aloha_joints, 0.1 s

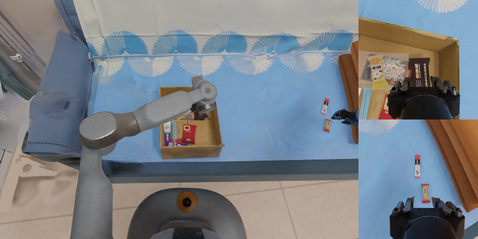R joints -114 -31 37 66 141 -39 9, 522 -668 115, 32 -16 -93, -46 -89 0, 43. L joints 161 83 -113 -68 -158 13 -70, 605 -70 65, 30 -5 -95, 18 -98 11, 47. Camera 147 7 966, 41 2 -91, 1 -100 -2
[2.806, 1.441, -1.976, -1.184, -2.749, 0.226, -1.219, 0.46, -1.996, -0.549, 0.643, 1.144, 2.455, -0.686, 0.149, 0.42]

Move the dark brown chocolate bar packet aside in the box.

[2.794, 1.434, -1.982, -1.206, -2.762, 0.222, -1.233, 0.40, -1.996, -0.549, 0.643, 1.144, 2.455, -0.686, 0.149, 0.42]
